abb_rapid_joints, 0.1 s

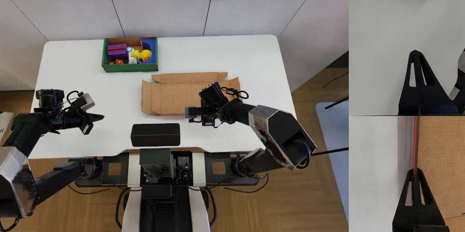R joints 35 94 -41 13 10 -57, 216 -145 41, 24 34 -91, 97 2 26, 2. L joints 2 72 -44 41 -36 49, 178 241 124, 31 -57 -76, -82 -57 9, 0. Camera -48 -36 820, 31 0 -95, -1 -100 0
T_ROB_R: MoveAbsJ [35.5,94.3,-40.7,13.2,9.7,-57.4], vmax, fine, tool0;
T_ROB_R: g_MoveTo 2.4;
T_ROB_L: MoveAbsJ [2.2,72.0,-44.0,41.1,-36.3,48.5], vmax, fine, tool0;
T_ROB_L: g_MoveTo 0.0;

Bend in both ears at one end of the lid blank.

T_ROB_R: MoveAbsJ [42.0,98.2,-47.0,17.7,9.8,-50.8], vmax, fine, tool0;
T_ROB_R: g_MoveTo 0.0;
T_ROB_L: MoveAbsJ [-0.6,75.1,-43.8,40.8,-37.3,54.1], vmax, fine, tool0;
